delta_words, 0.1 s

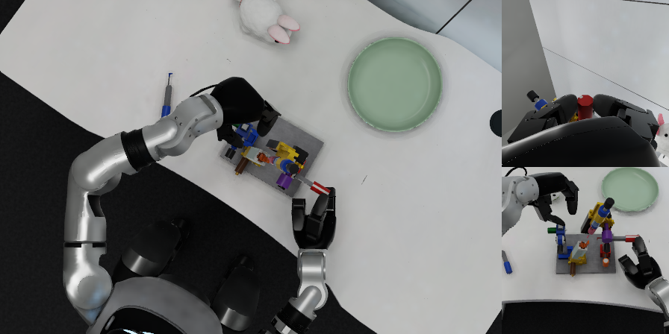R 137 1251 43, 5 -65 76, 35 72 59, 15, tips -9 63 132, -10 87 130, -47 33 64. L -1 1172 142, 15 86 -48, 90 9 44, 30, tips 6 62 125, 8 100 132, 44 39 55. Camera 1392, 0 100 7, 100 0 0

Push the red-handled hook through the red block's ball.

R left 3 down 1 away 2 tipaway 0 close 15i500500500m500500500 L right 0 tipaway 0 open 6t500501500i500499500
